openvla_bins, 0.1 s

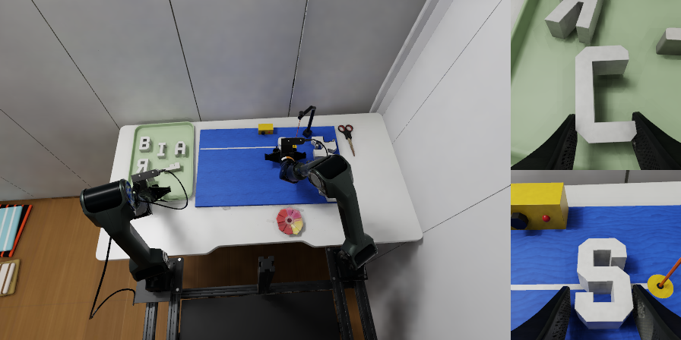R 117 -90 1211, -4 -47 88, 100 -4 3, 46. L -405 76 1111, -21 -20 96, 95 -27 15, 38. Camera 1057, 0 -47 -88

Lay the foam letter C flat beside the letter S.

128 128 128 128 128 128 117 128 127 126 128 128 128 43
